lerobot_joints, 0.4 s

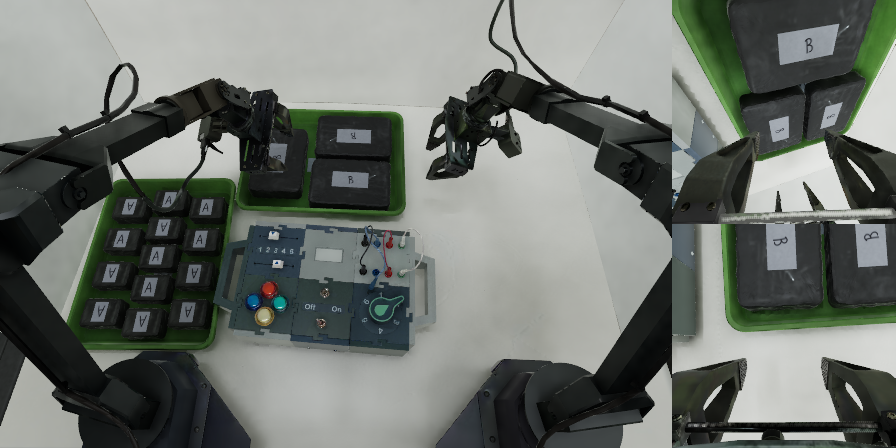R joints 7 25 5 22 57 91, 444 -167 124, 2 36 -93, 99 -10 -2, 66. L joints -13 20 10 -28 44 -77, 454 117 145, 21 -39 -90, 96 -11 27, 66. Camera -3 0 746, 44 3 -90, 1 -100 -2
{"right_j1.pos": 6.7, "right_j2.pos": 25.3, "right_j3.pos": 5.4, "right_j4.pos": 22.4, "right_j5.pos": 56.8, "right_j6.pos": 91.1, "right_grip.pos": 98, "left_j1.pos": -13.3, "left_j2.pos": 20.4, "left_j3.pos": 9.7, "left_j4.pos": -27.6, "left_j5.pos": 44.3, "left_j6.pos": -76.6, "left_grip.pos": 99}

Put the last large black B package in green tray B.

{"right_j1.pos": 3.4, "right_j2.pos": 21.7, "right_j3.pos": 4.9, "right_j4.pos": 21.7, "right_j5.pos": 61.1, "right_j6.pos": 89.2, "right_grip.pos": 100, "left_j1.pos": -12.4, "left_j2.pos": 19.1, "left_j3.pos": 9.2, "left_j4.pos": -27.3, "left_j5.pos": 45.6, "left_j6.pos": -76.5, "left_grip.pos": 100}
